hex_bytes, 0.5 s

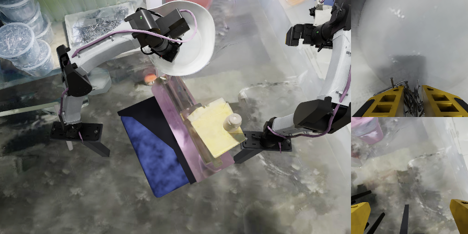R 453 665 520, 3 89 45, 100 0 -6, 94. L -14 729 519, 21 89 39, 83 5 -55, 20. Camera 969, 1 94 34, 100 -1 0

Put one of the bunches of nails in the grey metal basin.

8008008008008008000007F97F38678057DB806FFF
